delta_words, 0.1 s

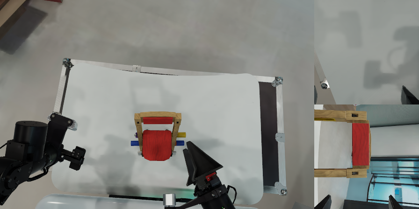R 72 479 3, -42 21 89, -1 -97 22, 59. L -267 638 18, 8 97 24, 95 0 -32, 87. Camera 759, 0 98 22, 100 0 0

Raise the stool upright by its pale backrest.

R right 1 down 3 tipaway 0 open 1 L right 0 tipaway 0 open 1
